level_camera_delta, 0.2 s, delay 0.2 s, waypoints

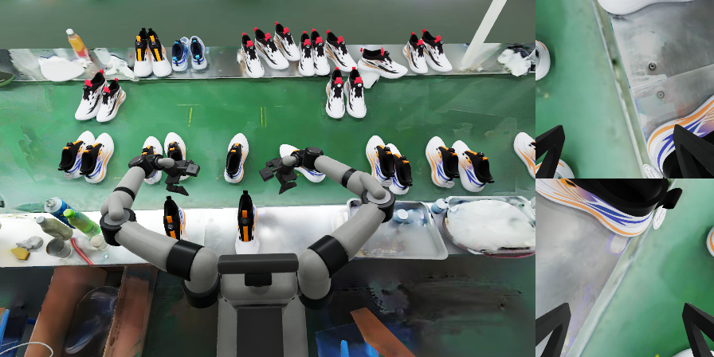R 42 1131 596, -36 92 -18, -51 -3 86, 88. L -296 1143 595, 45 88 -14, -24 -3 -97, 88. Camera 1315, 1 88 48, 100 -1 0

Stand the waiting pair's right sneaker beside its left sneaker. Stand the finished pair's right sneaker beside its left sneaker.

R538507531500533501502 L527510533499465497502
